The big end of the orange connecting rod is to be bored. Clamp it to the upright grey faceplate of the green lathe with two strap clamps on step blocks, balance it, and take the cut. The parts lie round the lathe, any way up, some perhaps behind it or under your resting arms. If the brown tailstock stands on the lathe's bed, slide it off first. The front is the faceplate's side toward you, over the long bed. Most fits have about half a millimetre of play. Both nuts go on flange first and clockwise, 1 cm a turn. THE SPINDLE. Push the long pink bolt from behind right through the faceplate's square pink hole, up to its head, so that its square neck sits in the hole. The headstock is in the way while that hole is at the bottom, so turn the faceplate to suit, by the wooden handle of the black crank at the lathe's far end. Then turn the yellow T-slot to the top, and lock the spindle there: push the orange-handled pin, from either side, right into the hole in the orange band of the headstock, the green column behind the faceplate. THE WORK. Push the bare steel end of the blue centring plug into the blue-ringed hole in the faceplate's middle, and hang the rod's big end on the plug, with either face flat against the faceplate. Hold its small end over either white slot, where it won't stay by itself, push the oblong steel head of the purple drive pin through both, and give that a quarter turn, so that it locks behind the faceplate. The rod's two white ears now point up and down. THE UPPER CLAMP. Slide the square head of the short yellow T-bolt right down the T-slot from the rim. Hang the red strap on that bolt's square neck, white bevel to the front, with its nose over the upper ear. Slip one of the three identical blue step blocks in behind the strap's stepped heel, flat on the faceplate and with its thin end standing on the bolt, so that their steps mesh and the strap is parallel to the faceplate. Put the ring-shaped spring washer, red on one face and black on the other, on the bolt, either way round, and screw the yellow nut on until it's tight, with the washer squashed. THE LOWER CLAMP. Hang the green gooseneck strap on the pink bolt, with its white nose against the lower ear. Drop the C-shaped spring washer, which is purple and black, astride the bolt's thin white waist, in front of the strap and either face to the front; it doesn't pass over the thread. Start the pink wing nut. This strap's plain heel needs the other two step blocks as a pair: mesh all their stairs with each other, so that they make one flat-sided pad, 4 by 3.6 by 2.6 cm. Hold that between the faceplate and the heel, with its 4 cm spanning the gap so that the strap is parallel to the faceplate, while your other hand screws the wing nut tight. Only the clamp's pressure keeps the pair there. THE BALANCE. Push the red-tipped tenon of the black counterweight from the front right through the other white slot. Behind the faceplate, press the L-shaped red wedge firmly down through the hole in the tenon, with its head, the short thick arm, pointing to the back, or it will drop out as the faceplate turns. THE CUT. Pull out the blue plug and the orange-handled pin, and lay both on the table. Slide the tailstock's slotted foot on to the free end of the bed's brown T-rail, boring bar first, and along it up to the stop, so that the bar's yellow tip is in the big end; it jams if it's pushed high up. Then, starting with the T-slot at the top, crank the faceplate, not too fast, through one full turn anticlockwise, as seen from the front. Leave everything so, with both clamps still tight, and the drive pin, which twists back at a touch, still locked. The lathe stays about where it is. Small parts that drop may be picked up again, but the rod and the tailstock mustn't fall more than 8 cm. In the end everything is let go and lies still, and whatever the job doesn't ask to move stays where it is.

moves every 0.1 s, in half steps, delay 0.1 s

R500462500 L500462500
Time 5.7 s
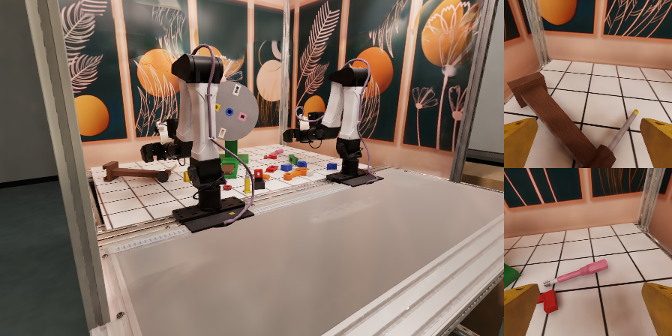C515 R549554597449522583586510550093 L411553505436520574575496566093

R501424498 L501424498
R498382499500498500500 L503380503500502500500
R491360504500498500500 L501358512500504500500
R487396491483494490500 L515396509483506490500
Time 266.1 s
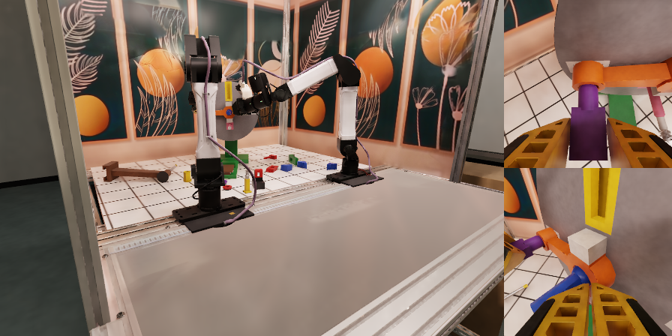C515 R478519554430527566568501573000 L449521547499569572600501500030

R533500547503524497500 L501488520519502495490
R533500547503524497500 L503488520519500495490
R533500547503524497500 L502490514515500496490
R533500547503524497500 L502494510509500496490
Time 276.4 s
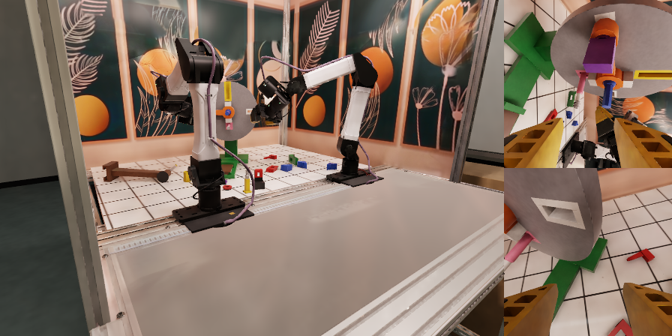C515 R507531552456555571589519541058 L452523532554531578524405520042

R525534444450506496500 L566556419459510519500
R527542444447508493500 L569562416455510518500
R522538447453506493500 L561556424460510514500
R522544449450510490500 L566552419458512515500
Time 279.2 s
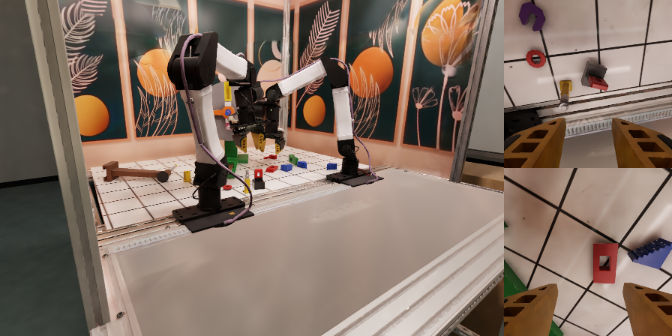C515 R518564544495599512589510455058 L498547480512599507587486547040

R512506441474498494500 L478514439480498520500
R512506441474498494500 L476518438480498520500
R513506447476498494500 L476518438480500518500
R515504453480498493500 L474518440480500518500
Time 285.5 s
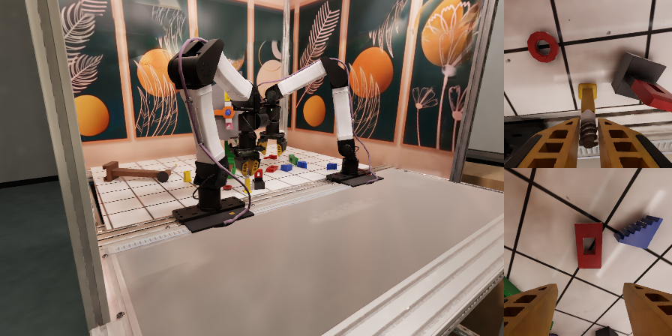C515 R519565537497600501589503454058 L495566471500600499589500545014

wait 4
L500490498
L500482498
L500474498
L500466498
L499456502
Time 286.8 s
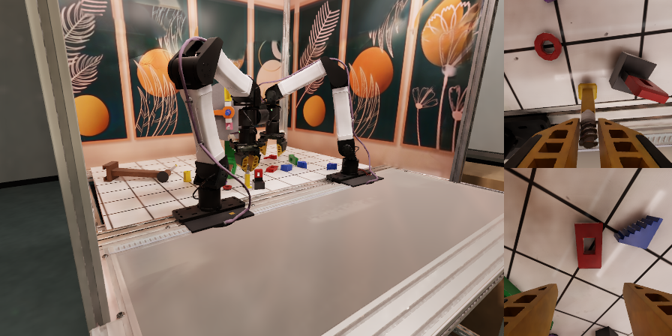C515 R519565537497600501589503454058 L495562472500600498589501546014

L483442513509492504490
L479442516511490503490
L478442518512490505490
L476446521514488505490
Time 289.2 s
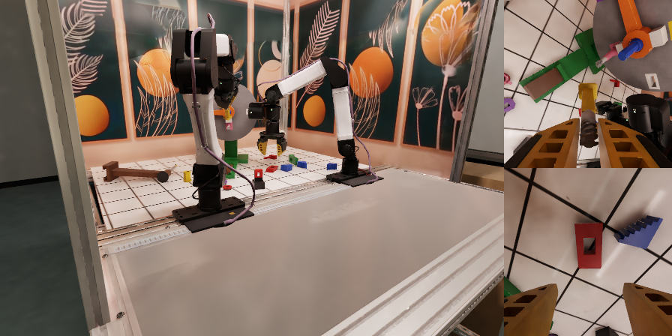C515 R519565537497600501589503454058 L476512513498573568544439566014

L504342588569490470490
L506362573560492474490
L508364579561494474490
L509366582563494471490
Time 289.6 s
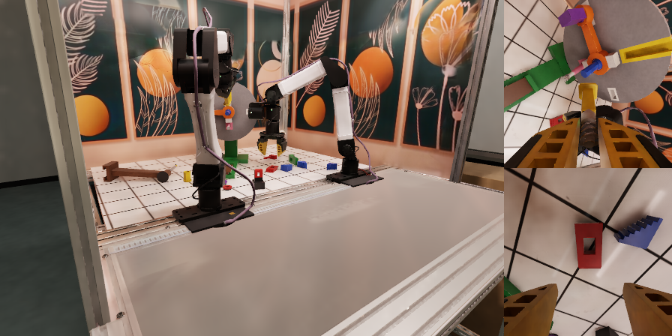C515 R519565537497600501589503454058 L475500521499559581534424556014

L506352596569494470490
L507366577560496474490
L509366566558498477490
L508368556558500477490
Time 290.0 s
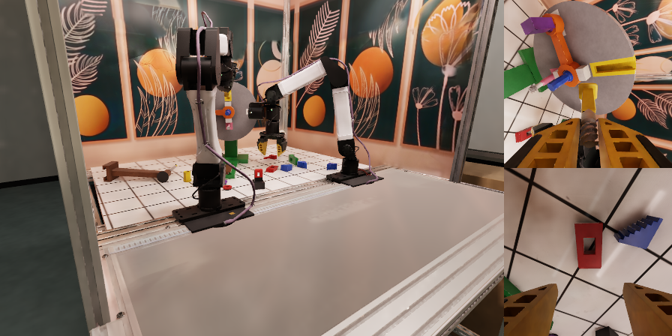C515 R519565537497600501589503454058 L474494531500546589524414545014

L508372554556500477490
L507380552553502480490
L508386546549502481490
L508388539547502484490
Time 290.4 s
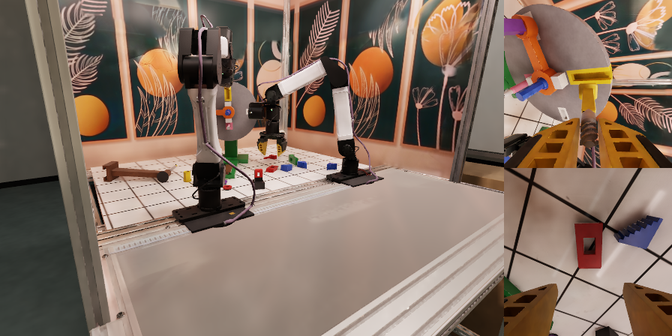C515 R519565537497600501589503454058 L474489538500535594518408534014

L509390535547502484490
L508392533547504484490
L508396533546504484490
L507402533544504485490
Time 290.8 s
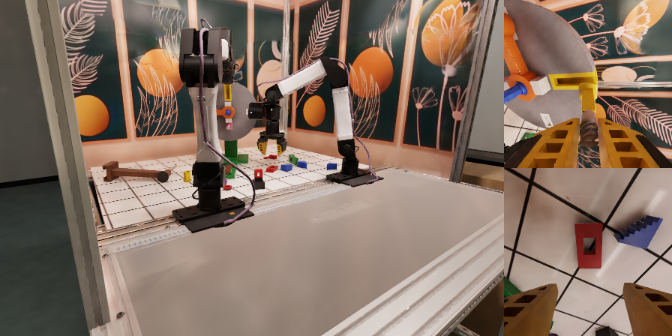C515 R519565537497600501589503454058 L474485543500526596513404526014

L508408533544504485490
L508410531544504485490
L507414529544504485490
L507422529542504485490
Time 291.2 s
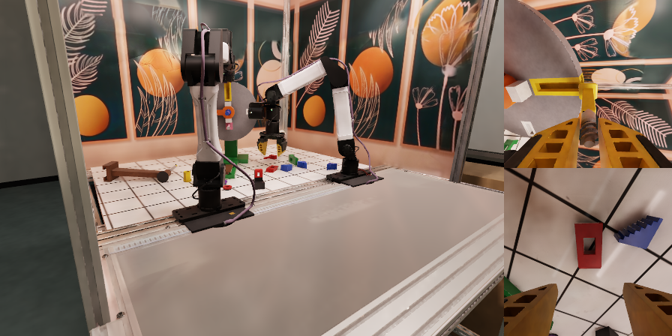C515 R519565537497600501589503454058 L474482547500518598508402518014

L508440525538506488490
L507454521534506489490
L507462513529506491490
L508460508527506493490
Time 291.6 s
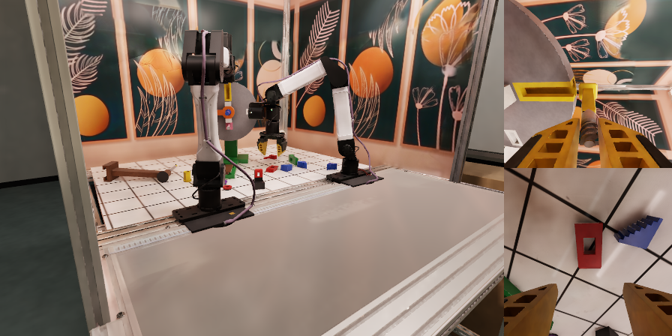C515 R519565537497600501589503454058 L474482551501512599505401512014

L507458504527506493490
L507462502526506495490
L506466500523506494490
L506470500519506495490
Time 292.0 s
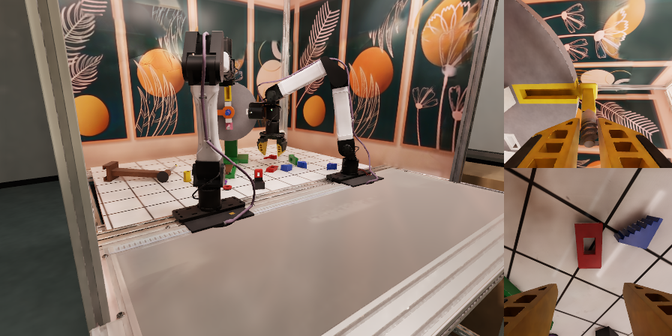C515 R519565537497600501589503454058 L474484551501508600504400508014

L508476498517504496490
L508482498515504496490
L506482499514504497490
L507480496512504497490
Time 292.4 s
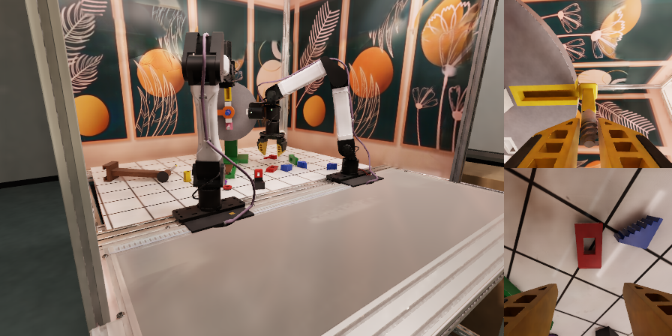C515 R519565537497600501589503454058 L474484552501505600503400505014

L507480496510504498490
L507480496510504498490
L507480496510504498490
L507480496510504498490
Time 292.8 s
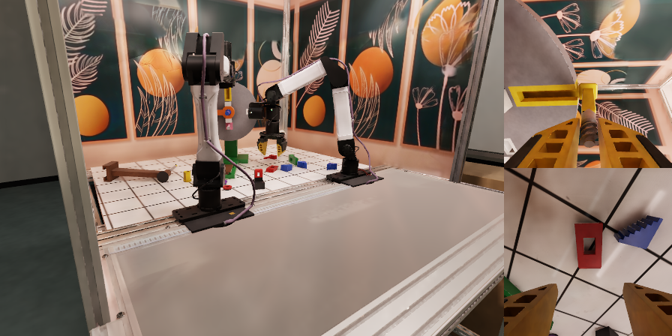C515 R519565537497600501589503454058 L474484552501504600503400504014

L507480496509504496490
L507480496507504496490
L505480497508504498490
L505480497506504499490
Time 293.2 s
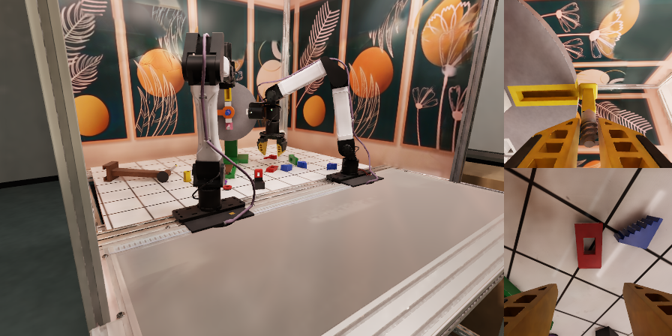C515 R519565537497600501589503454058 L474484552502503600502400503014

L503480495506502500490
L501480496506502500490
L499480496506500500490
L499480496506500500490
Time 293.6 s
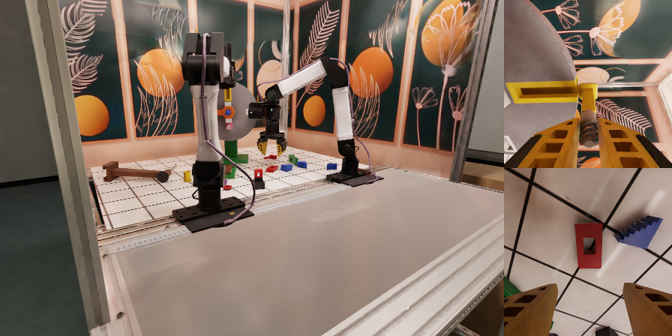C515 R519565537497600501589503454058 L475484552504503600502400503014

L497482497506498500490
L497484497
L497486497
L497490497
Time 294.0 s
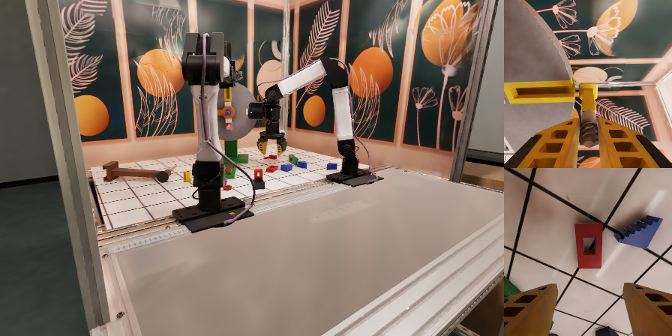C515 R519565537497600501589503454058 L475483552504501600502400501014

L497492497
L498494499
hold
hold
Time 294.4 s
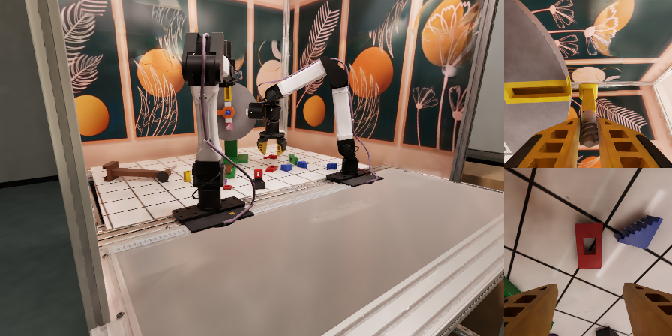C515 R519565537497600501589503454058 L475482551504500600502400500014

hold
L496496501503504495490
L494490500505508488490
L489488497506508490490
L490490492504506491490
L498498492502506493490
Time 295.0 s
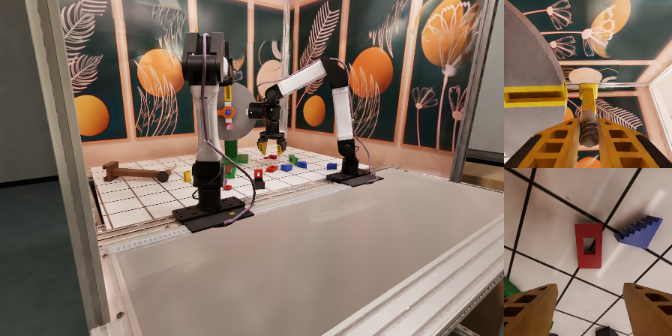C515 R519565537497600501589503454058 L473481551504498600499400498014

L502504493501506496490
L503514497499504496490
L500526500497504497490
L500528502495504497490
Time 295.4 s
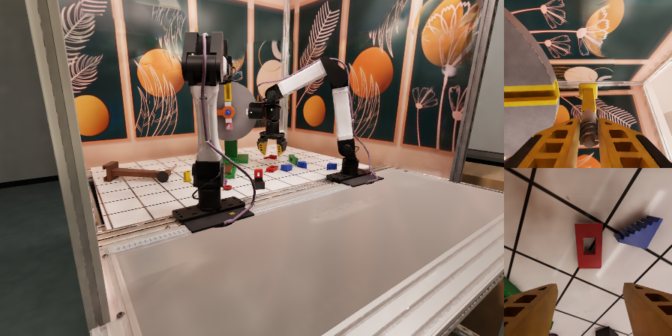C515 R519565537497600501589503454058 L473478550505495600498400495014

L500524502495504497490
L502516501
L502516501
L502516501
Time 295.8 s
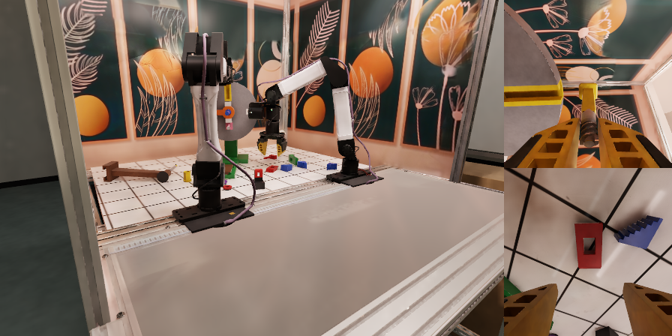C515 R519565537497600501589503454058 L473480550506495600498400495014

L500516502
L500512500
L500506500
hold
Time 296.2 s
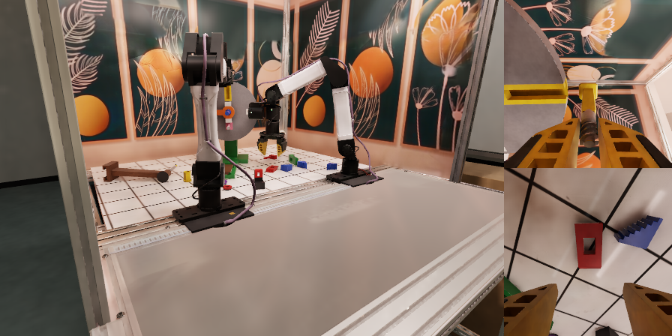C515 R519565537497600501589503454058 L473481550507497600497400497014

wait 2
L498504500496494501490
L498504500492490502490
L496510501492490502490
L492514502492492502490
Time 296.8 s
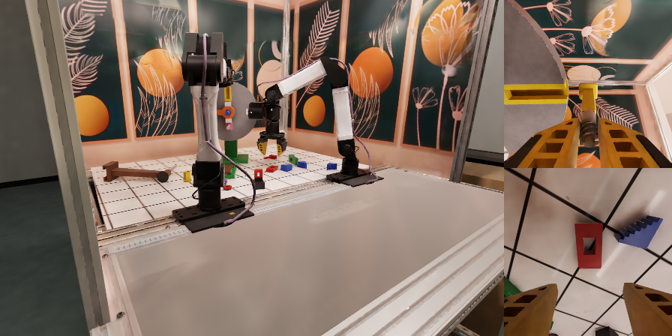C515 R519565537497600501589503454058 L473482550506497600497400497014

L494512501492494502490
L496516501492494502490
L498520500492494502490
L498520500492494502490
L498520500492494502490
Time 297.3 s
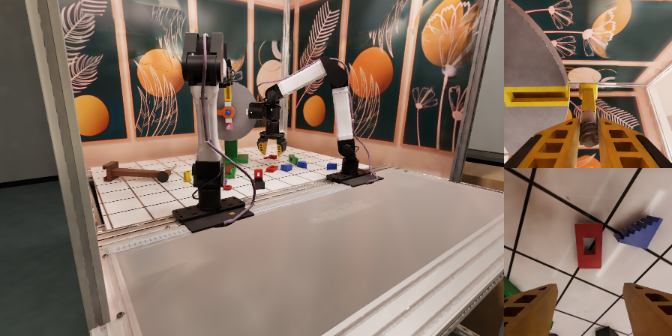C515 R519565537497600501589503454058 L472482550505497600497400498014

L498516500494496501490
L498514500494496501490
L498512500494496501490
L500510500494496501490
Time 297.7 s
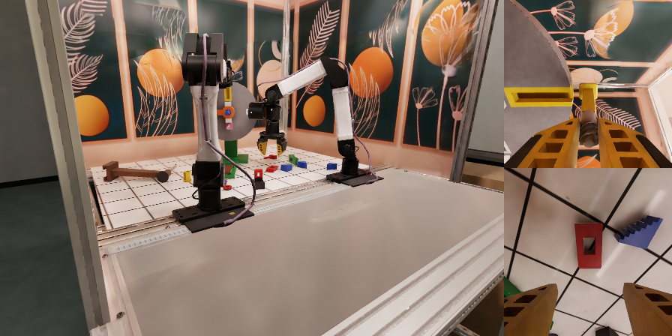C515 R519565537497600501589503454058 L472483550504498600497400498014

L498510500494496501490
L500510500494498501490
L502506500
L504502499
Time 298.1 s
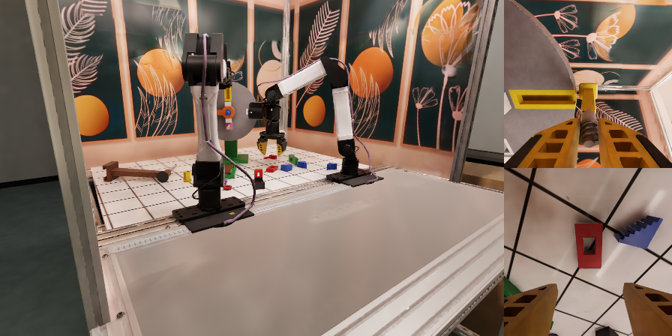C515 R519565537497600501589503454058 L471484551502500600497400500014

L504498499
L504494499
L502494500
L502494500
L502494500
L502494500
L504492501502502501490
L506492500
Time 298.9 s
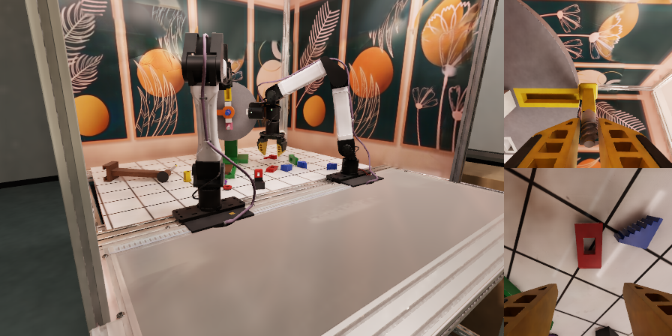C515 R519565537497600501589503454058 L472485550503501600498400501014

L508492500502504501490
L506492500
L504492501
L502492501
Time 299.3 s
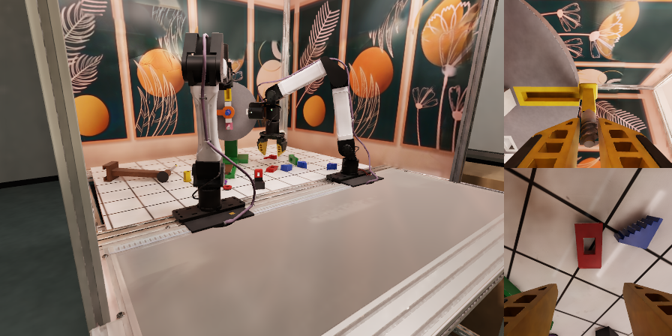C515 R519565537497600501589503454058 L472485550503502600498400502014

L502492501
L502492501
L500492500
L500492500
L500496500
L500496500
hold
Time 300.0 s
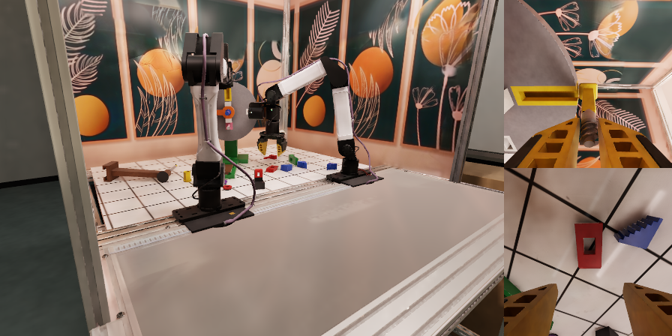C515 R519565537497600501589503454058 L472484550504501600498400501014

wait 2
L500498500
L500500500
L500502500
L498506500
L500508500
L500510500
L500516502
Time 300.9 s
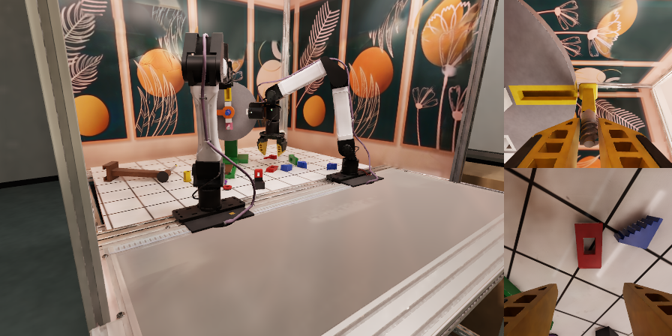C515 R519565537497600501589503454058 L473484550504500600498400500014

L500522500
L500528502
L500534502
L498536500
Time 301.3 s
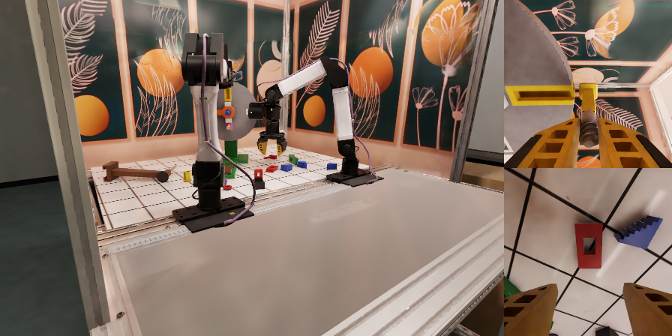C515 R519565537497600501589503454058 L473483550504499600498400499014

L498538500
L498534500
L500528500
L500522500
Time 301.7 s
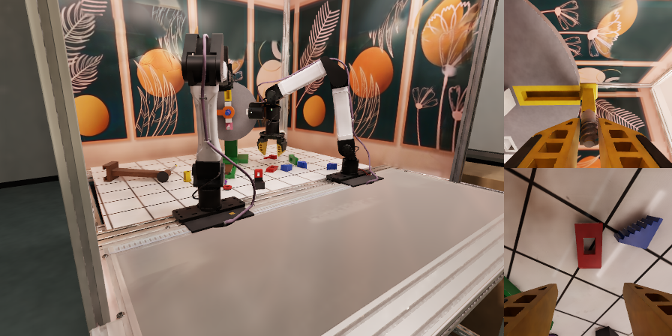C515 R519565537497600501589503454058 L473486550504499600498400499014

L500524500
L500524500
L498524500
L500522500
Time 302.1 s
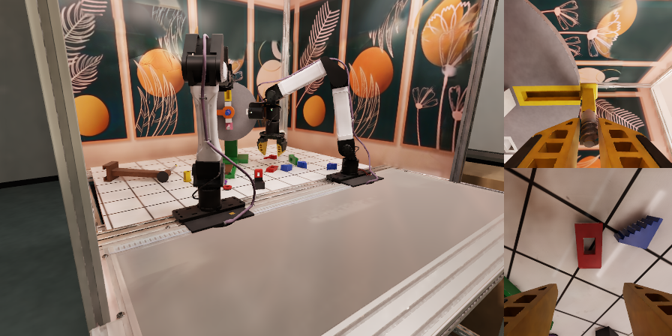C515 R519565537497600501589503454058 L473486550504498600498400499014

L500520500
L500520500
L500518502494498500490
L500518502494500500490
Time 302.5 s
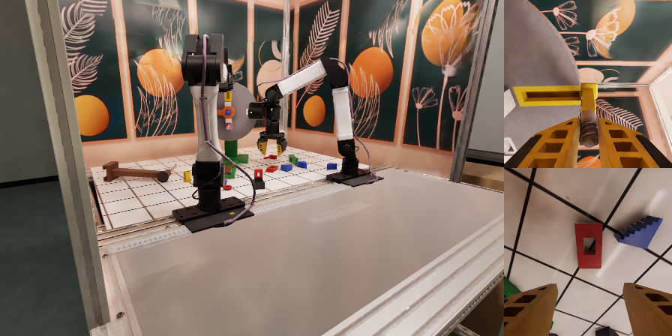C515 R519565537497600501589503454058 L473486550504497600498400497014

L500518502494500500490
L500516502494500500490
L499516502494498500490
L496516501494498500490
L496516501494496500490
L496518501494496500490
L496520501494496500490
L496520501494496500490
L497520503492496500490
L497520503492496500490
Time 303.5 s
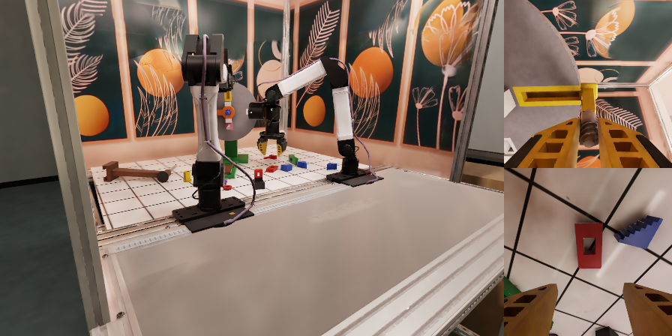C515 R519565537497600501589503454058 L473486550504497600498400497014

L497518503492496500490
L496518501492496500490
L496518501492496500490
L497518503492496500490
L497520503492496500490
L497520503491496498490
L497518503492496500490
L497518503492496500490
L497518503492496500490
L497518503492496500490
L497518503491496498490
L497518503492496500490
L497518503492496500490
L497518503492498500490
L497518503492498500490
L497516503494498500490
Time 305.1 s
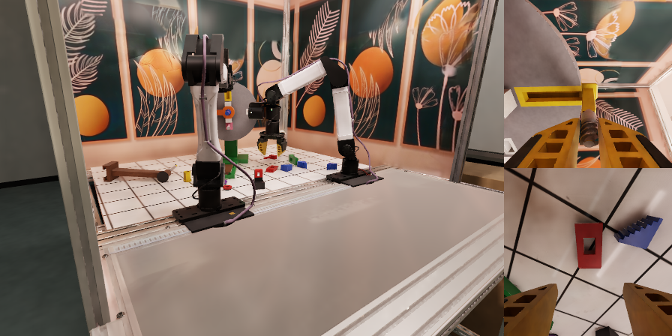C515 R519565537497600501589503454058 L473486550503497600498400497014

L497514503494498500490
L497514503494498500490
L497514503
L497512503
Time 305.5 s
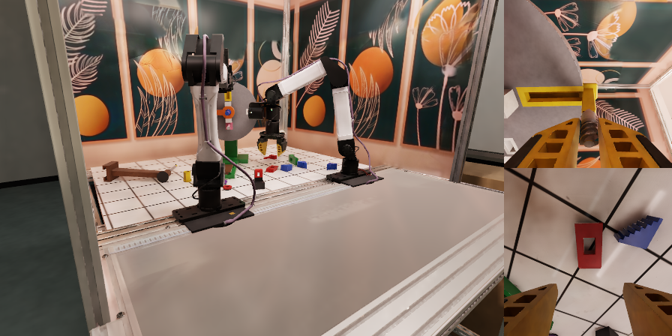C515 R519565537497600501589503454058 L472487550503498600498400498014

L497512503
L497512505
L497512505
L497512505
L497512505
L497512505
L497510505
L497510505
L497510505
L497510505
L497510505
L498514507
L498516507
L500520506
L500524506
L500528506
L500532506
L500532506
L500530506
L500530506494500500490
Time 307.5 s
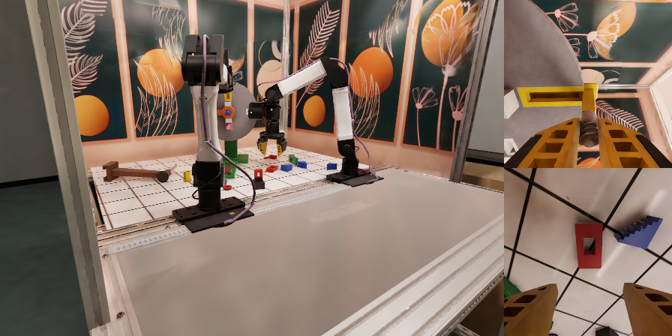C515 R519565537497600501589503454058 L472487550503497600498400497014

L500530506494500500490
L500530506494500500490
L500530506494500500490
L500530506494500500490
L500530506494500500490
